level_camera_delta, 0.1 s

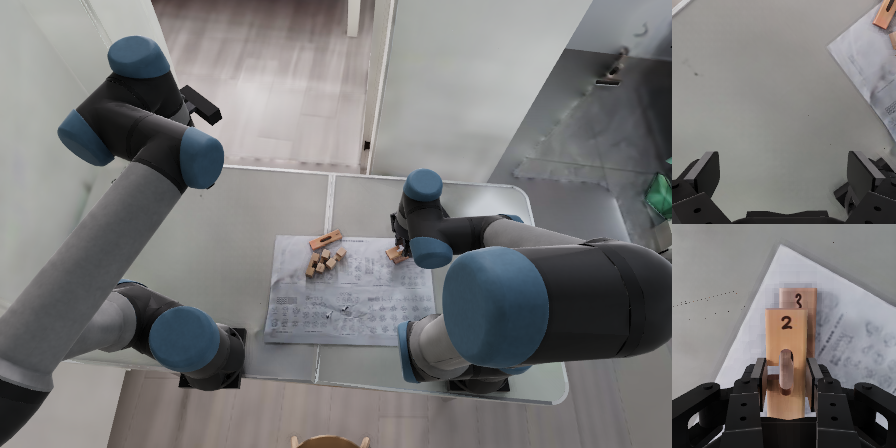R 177 963 452, 0 100 -1, 44 -1 -90, 26. L -297 687 494, -1 100 0, 75 1 -66, 85. Camera 1008, 0 88 47, 100 0 0

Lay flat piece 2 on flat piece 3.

R516509497500500500474
